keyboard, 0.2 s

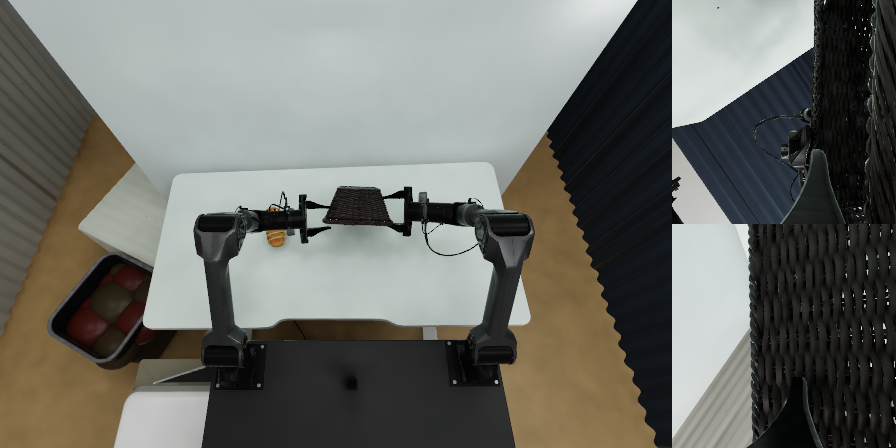R 133 967 566, -88 39 28, -2 56 -83, 70. L -44 981 552, 93 28 21, -2 -56 83, 55. Camera 1144, -1 88 47, 100 1 0

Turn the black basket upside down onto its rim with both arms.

R> d1 x3 L> x6
